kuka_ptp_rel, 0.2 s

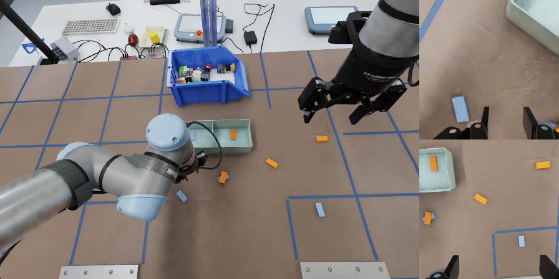R joints 90 -96 95 -84 -91 4, 424 -250 339, -11 0 -99, -9 -100 1, 89. L joints -111 -101 -122 -47 90 -55, 390 80 79, 0 0 -100, 56 -83 0, 40. Camera 226 -14 696, 42 4 -91, -2 -100 -5

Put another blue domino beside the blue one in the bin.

L: PTP_REL {A1 0.81, A2 1.17, A3 -4.09, A4 2.95, A5 0.00, A6 -1.96}
L: GRIP(40.4)
